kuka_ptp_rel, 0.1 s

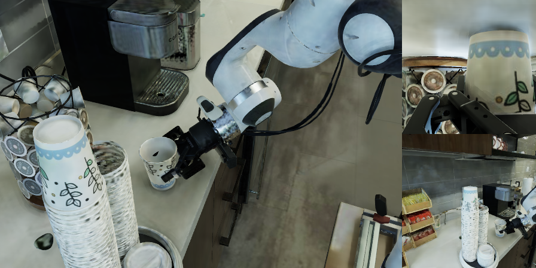R joints -20 18 -3 -131 92 118 -148, 584 -40 54, 58 70 -42, -77 64 -1, 75. Camera 206 526 763, 32 -68 -66, -91 -42 0

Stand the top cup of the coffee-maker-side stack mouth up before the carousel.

PTP_REL {A1 -0.02, A2 0.13, A3 0.02, A4 0.16, A5 0.10, A6 -0.07, A7 -0.11}
GRIP(87.9)
